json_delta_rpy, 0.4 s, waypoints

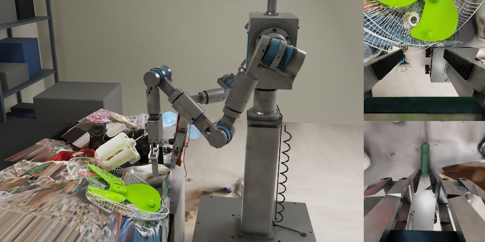R 434 -143 23, 23 -12 -97, 2 -99 13, 22. L 403 392 258, -5 0 -100, 0 -100 0, 92. Camera 131 1705 948, 13 -93 -34, -99 -14 0

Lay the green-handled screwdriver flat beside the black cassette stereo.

{"right": {"position": {"x": 0.6, "y": -1.3, "z": -1.2}, "rotation": {"roll": 0.2, "pitch": 0.1, "yaw": 0.0}, "grip": 0.12}, "left": {"position": {"x": -1.5, "y": 2.1, "z": -0.7}}}
